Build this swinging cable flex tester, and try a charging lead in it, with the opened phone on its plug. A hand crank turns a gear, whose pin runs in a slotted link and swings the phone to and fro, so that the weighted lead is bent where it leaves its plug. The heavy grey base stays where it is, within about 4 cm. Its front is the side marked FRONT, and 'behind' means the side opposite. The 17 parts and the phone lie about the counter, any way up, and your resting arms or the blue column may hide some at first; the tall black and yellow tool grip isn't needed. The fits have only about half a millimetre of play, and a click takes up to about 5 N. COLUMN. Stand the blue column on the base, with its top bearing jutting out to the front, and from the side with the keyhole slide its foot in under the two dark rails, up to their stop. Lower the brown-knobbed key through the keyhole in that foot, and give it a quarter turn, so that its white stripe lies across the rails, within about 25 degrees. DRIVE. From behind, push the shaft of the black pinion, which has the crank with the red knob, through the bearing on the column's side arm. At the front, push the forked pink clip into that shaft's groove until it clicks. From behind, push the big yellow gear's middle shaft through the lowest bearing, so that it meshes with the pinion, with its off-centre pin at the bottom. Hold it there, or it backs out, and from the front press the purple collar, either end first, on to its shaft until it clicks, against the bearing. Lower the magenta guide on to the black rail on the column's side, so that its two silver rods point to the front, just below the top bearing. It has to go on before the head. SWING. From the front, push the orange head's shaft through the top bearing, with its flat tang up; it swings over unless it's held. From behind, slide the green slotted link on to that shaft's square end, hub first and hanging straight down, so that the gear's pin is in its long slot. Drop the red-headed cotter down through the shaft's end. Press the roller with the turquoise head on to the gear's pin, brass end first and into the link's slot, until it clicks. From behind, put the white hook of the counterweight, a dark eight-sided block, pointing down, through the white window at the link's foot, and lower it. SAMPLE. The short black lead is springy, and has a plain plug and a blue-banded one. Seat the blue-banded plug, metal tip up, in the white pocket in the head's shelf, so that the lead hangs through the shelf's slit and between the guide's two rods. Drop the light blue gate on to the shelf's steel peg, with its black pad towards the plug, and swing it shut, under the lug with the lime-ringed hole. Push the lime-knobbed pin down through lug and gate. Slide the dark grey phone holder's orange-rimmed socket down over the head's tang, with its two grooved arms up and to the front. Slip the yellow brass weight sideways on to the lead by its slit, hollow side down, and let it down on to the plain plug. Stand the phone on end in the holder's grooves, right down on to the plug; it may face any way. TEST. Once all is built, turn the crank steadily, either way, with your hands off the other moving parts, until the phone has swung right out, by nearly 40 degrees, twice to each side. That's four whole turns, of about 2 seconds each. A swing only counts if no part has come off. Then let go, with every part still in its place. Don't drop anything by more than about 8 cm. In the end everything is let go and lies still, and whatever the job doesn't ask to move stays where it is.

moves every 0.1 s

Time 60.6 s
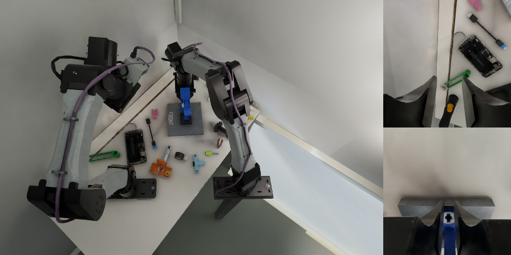C562 R492703391498598519600501506014 L443650353504586550579528445036

R501499478493501499500
R502501494
R502502494496501500500
R502502494496500500500
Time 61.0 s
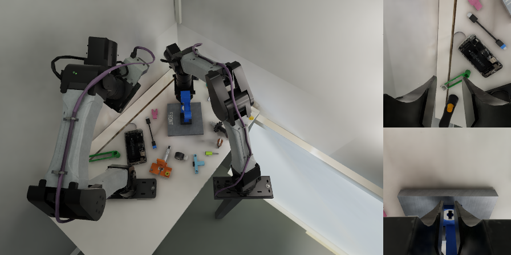C562 R492702389498598518600501505014 L443650353504586550579528445036

R502502494497500500500
R502502494497500500500
R502502494497500500500
R502502494497500500500
R502502494497500499500
R502502494497500499500
R502502494
R502502494
R503500497497500499500
R504498499497500499500
R505490506496499499500
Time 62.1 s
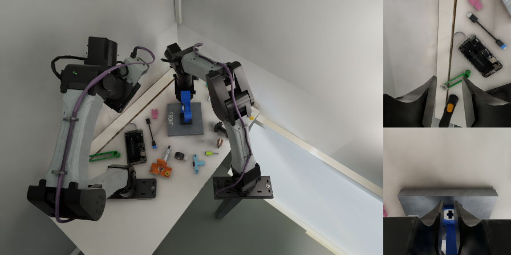C562 R492701388497599516600502504014 L443650353504586550579528445036

R506482512496497498500
R516472517498492497500
R521466533507488498500
R535460534511484497500
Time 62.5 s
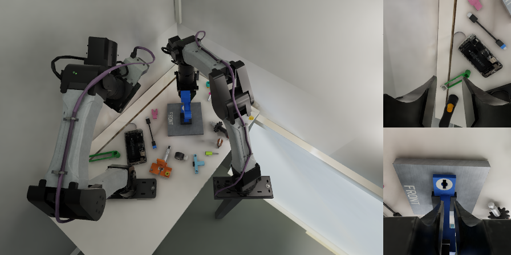C562 R496692383498600501600502510014 L443650353504586550579528445036

R544454531514481496500
R547449523516479495528
R547440519519478495528
R543445515520481495517
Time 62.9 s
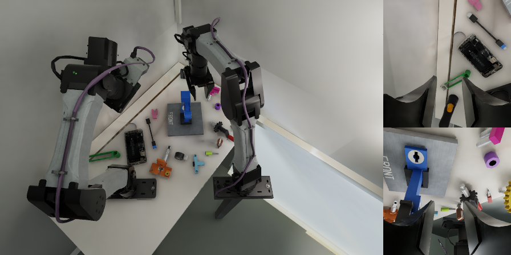C562 R509679380499600499597501524041 L443650353504586550579528445036

R541455509518484493500
R539466504515487491500
R535481502514490490500
R534489501514493489500
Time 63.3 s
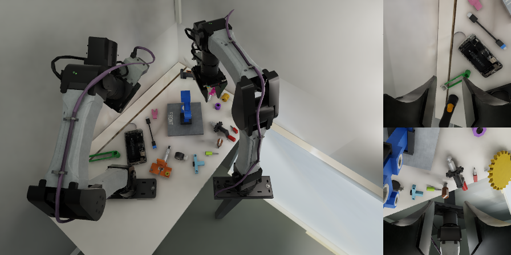C562 R518670369502600497594499534041 L443650353504586550579528445036

R532492500514494489500
R526498500515496491500
R520504500515497492500
R516510500514497493500
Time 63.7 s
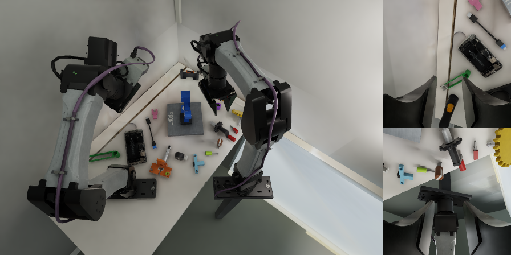C562 R525670355507599491593497537041 L443650353504586550579528445036

R509517505514496495500
R504523509514496497500
R499527511515496500500
R497520525518497501500
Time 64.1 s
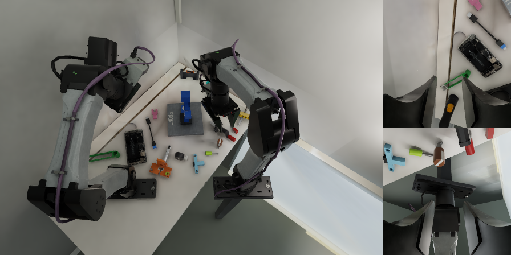C562 R529676342511598482592497540041 L443650353504586550579528445036

R493521530519498503500
R490522533519498504500
R489526530518497504500
R489524531518497505500
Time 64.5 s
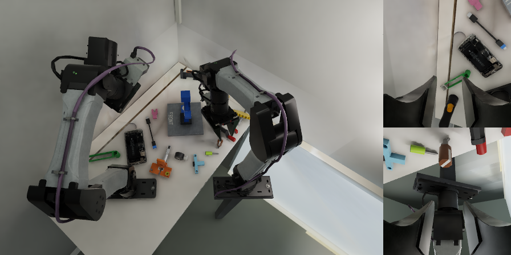C562 R528682337510597478591500541041 L443650353504586550579528445036

R489520535519497505500
R490516538520498505500
R490515539520497504500
R490514539519497504500
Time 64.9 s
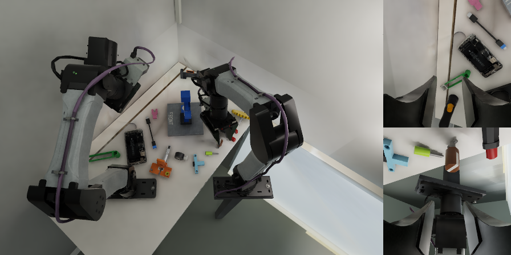C562 R527685335508597477591503541041 L443650353504586550579528445036

R491514539519497504500
R491515539519497504500
R491516538518496503500
R492514539519496503500
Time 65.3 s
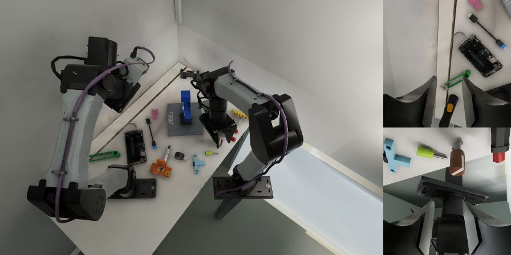C562 R526687334506597476591505542041 L443650353504586550579528445036

R492512541519496503500
R493510542519497502500
R494509542520497502500
R494509542519497502500
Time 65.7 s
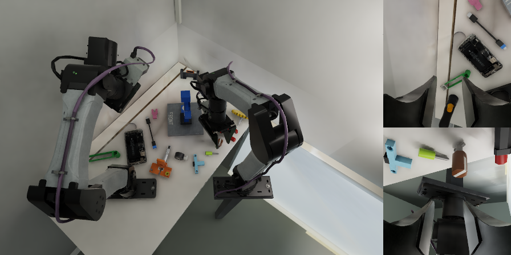C562 R526688334506597476591505542041 L443650353504586550579528445036

R494509542519497502500
R495508540518497502500
R495507537517498501500
R495505532515498501500
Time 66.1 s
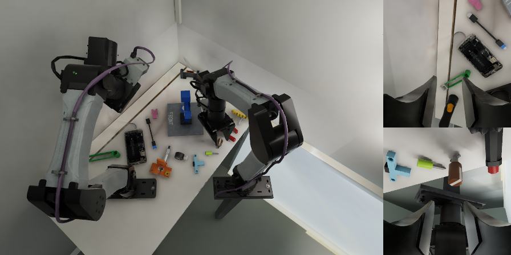C562 R525689338506598483590503544041 L443650353504586550579528445036

R495504527512499502500
R494502522509499503500
R495502516507500503500
R495501509504500502500
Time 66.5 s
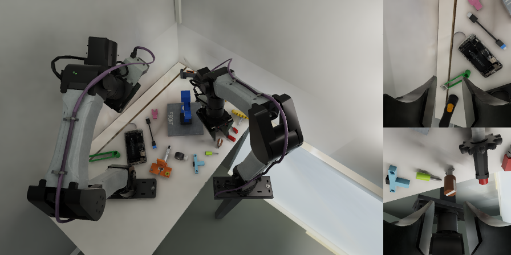C562 R524690343504600491589501545041 L443650353504586550579528445036

R497501504
hold
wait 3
R500503498
R501507497
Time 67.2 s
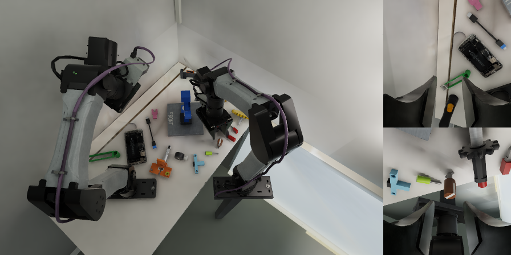C562 R523690344503600493589500545041 L443650353504586550579528445036

R503514496499500499500
R504519494
R506520492497500498500
R506520492497500498500
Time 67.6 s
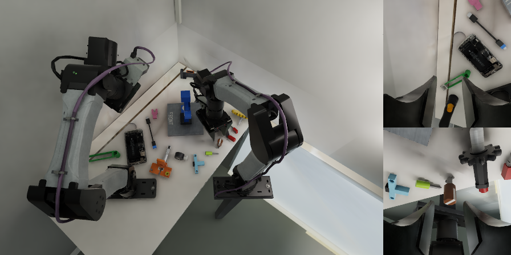C562 R523693344503600494589500545041 L443650353504586550579528445036

R505518493497500499500
R506519492496500498500
R506517492496500498500
R506516492496500498500
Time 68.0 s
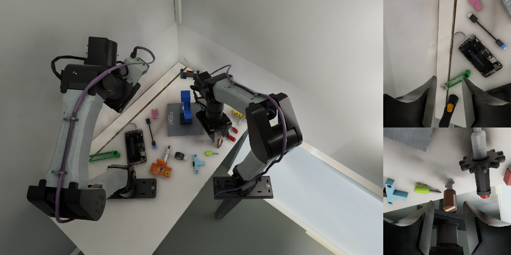C562 R524696344503600494589500545041 L443650353504586550579528445036

R506516491497500498500
R506515491496500498500
R506514491496500498500
R506512492496500498500
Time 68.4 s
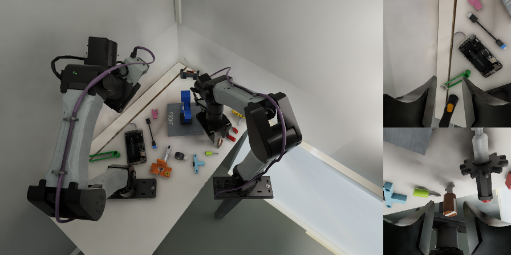C562 R524698344502600494589500545041 L443650353504586550579528445036

R506511491496500498500
R506510491496500498500
R506509491496500498500
R506509490496500498500
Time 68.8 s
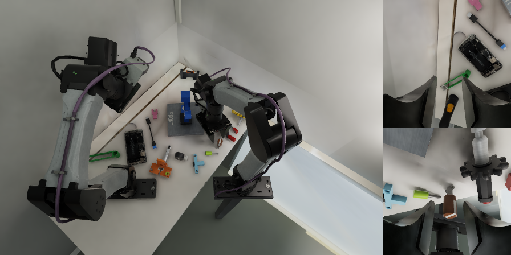C562 R524699344502600494589500545041 L443650353504586550579528445036

R506509490496500498500
R506507492496500498500
R504504496
R502501499
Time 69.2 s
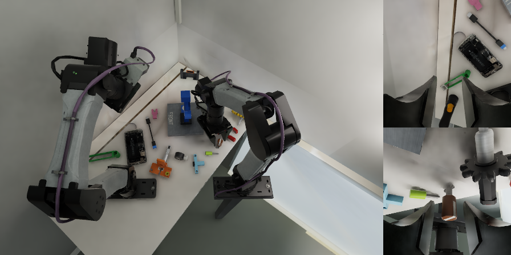C562 R525700342504600491589500545041 L443650353504586550579528445036

hold
hold
R500500499500500500466
R500500499500500500466
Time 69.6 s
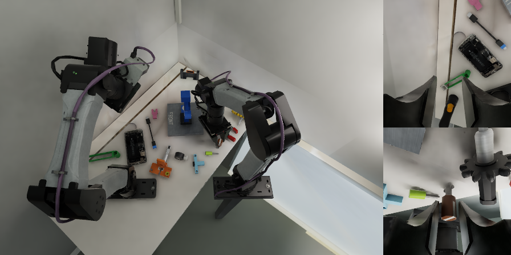C562 R525701342504600491589500546023 L443650353504586550578528445036

R500500499500500500480
R500500500500500500489
R500500500500500500489
R500500500500500500489
R500492499
R500485499
R500473499
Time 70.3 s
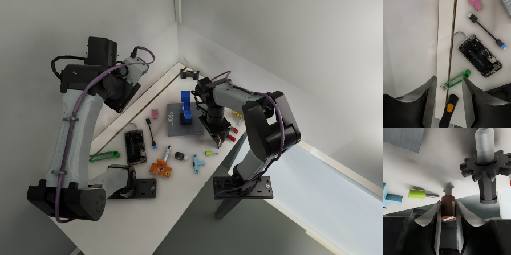C562 R525700341505599490589500546019 L443650353504586550578528445036

R500462499
R499466501
R500475499
R501485496
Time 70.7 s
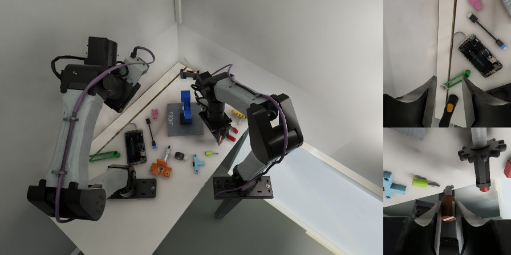C562 R525694342504599491589500546019 L443650353504586550578528445036

R501488497
R500488500
R499490501
R499492502
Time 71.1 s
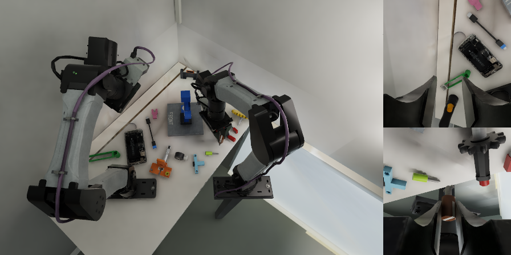C562 R525692341505599490589500546019 L443650353504586550578528445036

R500496501
hold
hold
hold
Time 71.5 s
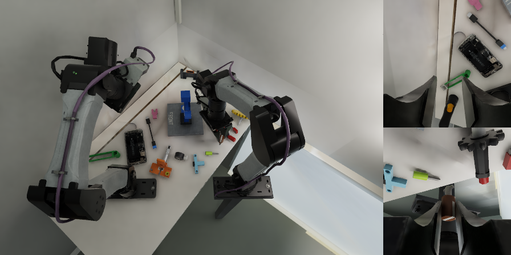C562 R525691341505599491589500545019 L443650353504586550578528445036

hold
R500495503502502502490
R500489504504504503490
R500476510508506505490
R501466515511508506490
R500471513509508505490
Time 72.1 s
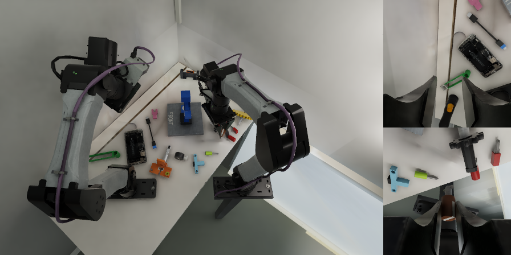C562 R526683346500600501591500541019 L443650353504586550578528445036

R500472515506506504490
R500473517504504503490
R499471522504504503490
R498473526504502502490
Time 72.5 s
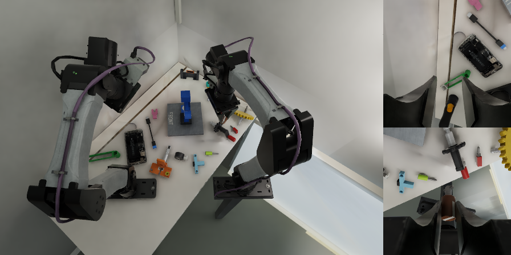C562 R526671353496599511593500537019 L443650353504586550578528445036

R498477528502499501490
R498480530501497500490
R498481533502496500490
R497482535503494500490
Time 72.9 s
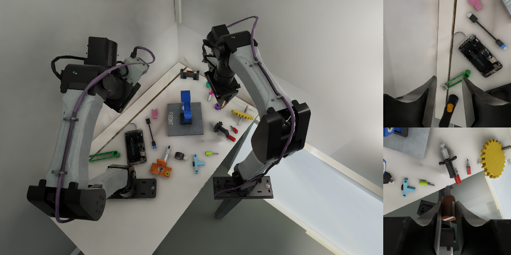C562 R525661363494598517592499538019 L443650353504586550578528445036

R497484534503494500490
R496486537503492500490
R494488539503491500490
R494491538503491500490
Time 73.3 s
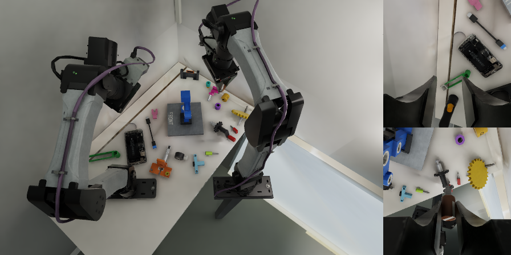C562 R523654374493597523589496545019 L443650353504586550578528445036

R490494540504489500490
R487496541504487500490
R486499540504487501490
R480507540503486501490
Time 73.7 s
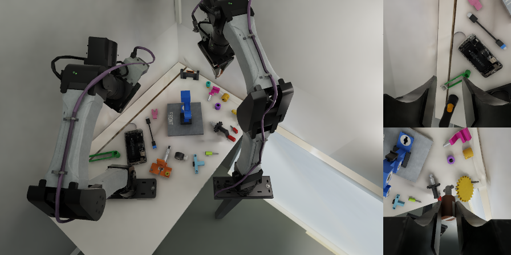C562 R521649385491595528584492553019 L443650353504586550578528445036

R475513540502484500490
R473516538501485501490
R468526532499485500490
R464534523496486499490
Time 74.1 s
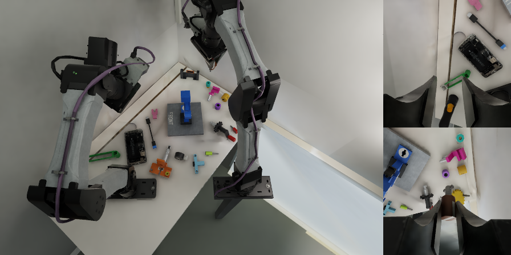C562 R515652394490596528577490563019 L443650353504586550578528445036

R463537519495487498490
R464541513493490498490
R467544506492493497490
R470546501491495496490
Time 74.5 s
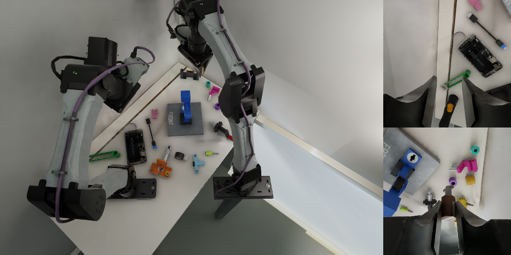C562 R506660395491598520569492572019 L443650353504586550578528445036

R472549496489497495490
R473555492487499494490
R476556490486501493490
R477556487486502493490
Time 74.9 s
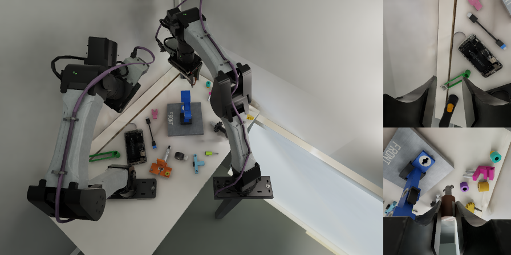C562 R498671391495599509565496576019 L443650353504586550578528445036

R479551486487503493490
R484545486489503494490
R487541487490503494490
R490538488491503495490
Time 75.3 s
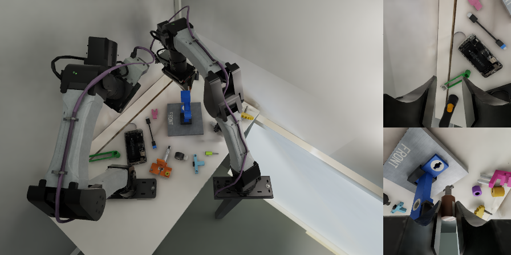C562 R494679387500600501565499576019 L443650353504586550578528445036

R490536490492503495490
R492532492493503496490
R492531494494503496490
R493531495494503497490
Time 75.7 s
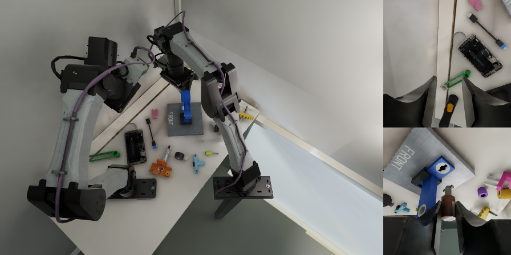C562 R493682385502600498566500575019 L443650353504586550578528445036

R494532494494502497490
R493533494494502497490
R493531495495502497490
R492530497496502498490
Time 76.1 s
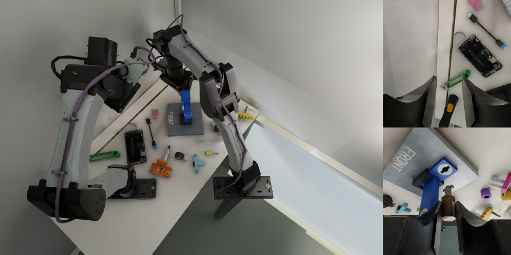C562 R492685384504600495566501575019 L443650353504586550578528445036

R493530497496502498490
R494529497496502498490
R495527497496502498490
R495525497496502498490
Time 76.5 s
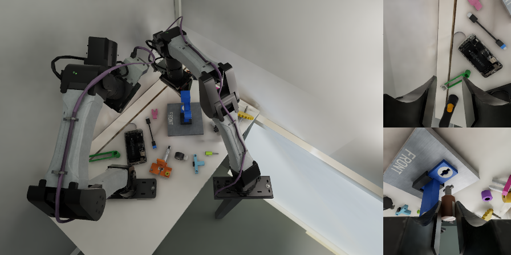C562 R492686384504600495566501575019 L443650353504586550578528445036

R495524497496502498490
R495524497496502498490
R495524497496502498490
R496521497496501498490
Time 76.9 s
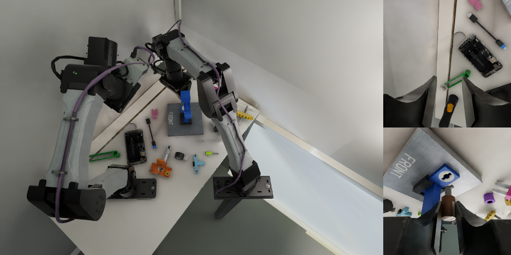C562 R492690383506600493567501574019 L443650353504586550578528445036

R497513499
R498503501
R499498501
R500497501
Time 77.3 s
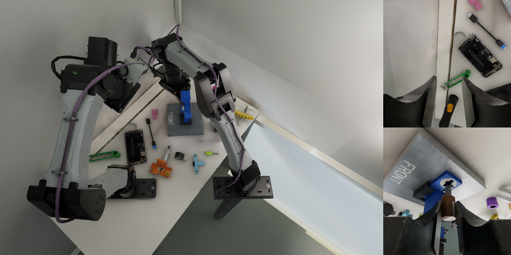C562 R491693383507599491567502574019 L443650353504586550578528445036

R500497500
R500497500
R500497500
R500497500
R500497500
R500498500
R500498500
R500498500
R500500500501498501490
R500502499502496500490
R500502499502497500490
R499499500502497501490
R499496502503497501490
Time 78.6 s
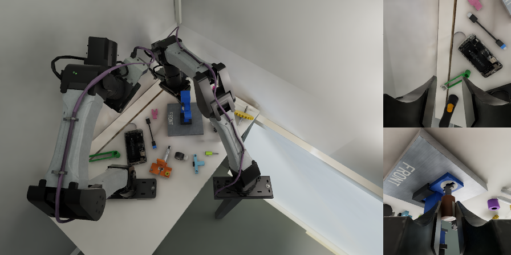C562 R491694382508599491567502574020 L443650353504586550578528445036

R499495502502497501490
R499495502502497501490
R499495502502498501490
R499496502502498501490
R499496502
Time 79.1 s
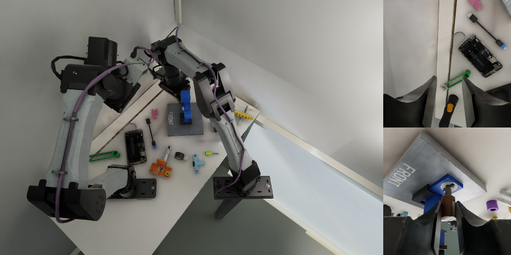C562 R491695382507599492566501575020 L443650353504586550578528445036

R500495500
R501495500
R501496499
hold
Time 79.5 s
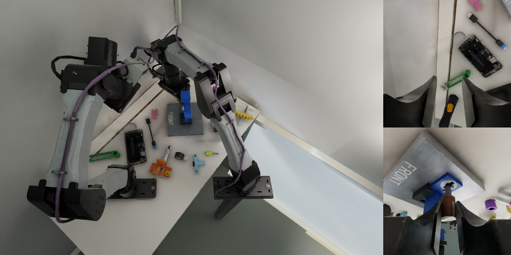C562 R491693383506600493565501576020 L443650353504586550578528445036

hold
R501501499
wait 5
R501501499
R502501499
R502501499
R502501499
hold
hold
hold
hold
